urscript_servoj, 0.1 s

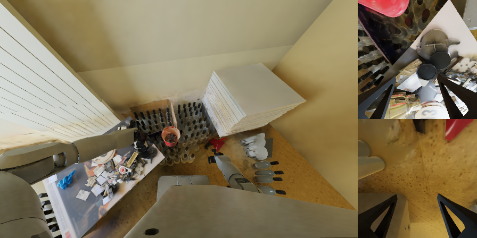R joints -5 -8 3 29 -2 -34 8, 323 -319 -153, 0 1 -100, 0 -100 -1, 89. L joints 50 58 -100 -85 3 22 37, 438 353 129, 4 -3 -100, -100 9 -4, 89. Torso joints -382. Base. Camera 162 62 1002, 51 -1 -86, -1 -100 1
servoj([-0.0901, -0.1460, 0.0506, 0.5136, -0.0408, -0.6019, 0.1313]) # right
rq_move(2) # right
servoj([0.8642, 1.0096, -1.7532, -1.4796, 0.0442, 0.3888, 0.6431]) # left
rq_move(4) # left
set_torso([-0.382])
set_base([0.000, 0.000, 0.0000])

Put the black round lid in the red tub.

servoj([0.8396, 1.0264, -1.7571, -1.4621, -0.0346, 0.3389, 0.6781]) # left
rq_move(0) # left
set_base([0.000, 0.000, 0.0001])
